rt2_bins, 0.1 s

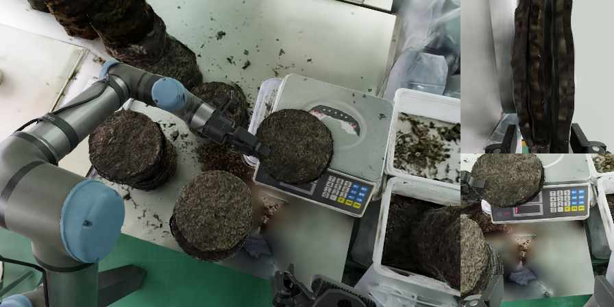R 351 -250 500, 49 0 -87, 2 -100 1, 88. L 593 -81 283, -14 -99 -4, 0 -4 100, 54. Camera 355 -81 1152, 23 10 -97, 39 -92 0

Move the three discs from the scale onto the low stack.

0 128 128 128 128 128 128 0 128 129 130 128 128 128 127
